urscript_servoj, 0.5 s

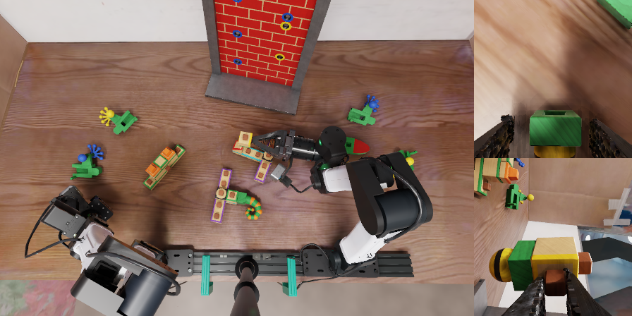R joints 13 104 28 78 -66 -98, 301 -25 165, 21 98 -2, -16 5 99, 13. L joints 59 65 14 -3 11 12, 149 454 22, 43 42 -80, 69 -72 0, 50. Camera 0 21 873, 34 1 -94, 0 -100 -1
servoj([0.2291, 1.8070, 0.4824, 1.3597, -1.1588, -1.7026]) # right
rq_move(220) # right
servoj([1.0345, 1.1426, 0.2457, -0.0560, 0.1976, 0.2150]) # left
rq_move(119) # left

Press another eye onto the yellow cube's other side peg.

servoj([0.2318, 1.8023, 0.4892, 1.3599, -1.1558, -1.6959]) # right
rq_move(255) # right
servoj([1.0290, 1.1511, 0.2338, -0.0313, 0.1970, 0.2107]) # left
rq_move(115) # left
